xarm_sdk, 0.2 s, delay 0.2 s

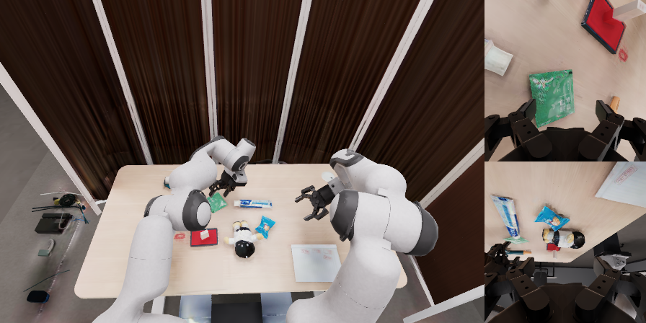R 472 -280 180, -20 79 -58, -97 -25 -1, 85. L 628 90 63, -30 46 -84, -39 74 55, 85. Camera -105 19 1128, 67 -4 -74, -2 -100 3
right.set_servo_cartesian([472.4, -280.1, 180.0, -179.5, 54.4, -75.0])
right.set_gripper_position(846)
left.set_servo_cartesian([627.8, 89.5, 62.6, 146.9, -2.5, -150.3])
left.set_gripper_position(848)

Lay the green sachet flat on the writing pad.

right.set_servo_cartesian([459.5, -339.6, 200.9, -180.5, 55.1, -76.8])
right.set_gripper_position(850)
left.set_servo_cartesian([636.4, 82.4, 61.1, 147.1, -0.2, -150.1])
